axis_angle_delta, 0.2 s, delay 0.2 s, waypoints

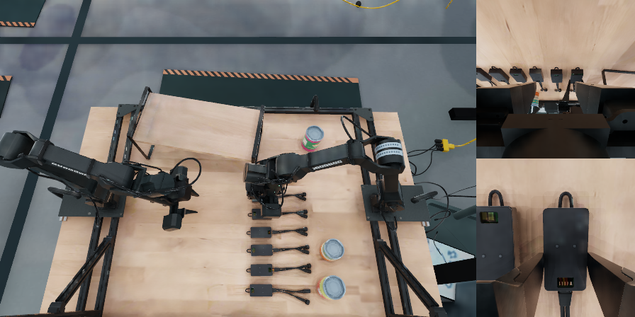R 25 -66 29, 0 16 -99, 100 3 0, 34. L -33 158 119, -2 -70 -71, 100 -2 -1, 49. Camera -301 31 1027, 42 0 -91, 1 -100 1

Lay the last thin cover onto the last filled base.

right position: 0.0 0.0 -0.1; rotation: 0.05 -0.83 0.55 0.4; gripper: 4.7
left position: 0.0 0.0 0.0; rotation: 0.92 -0.33 -0.20 0.4; gripper: 4.9
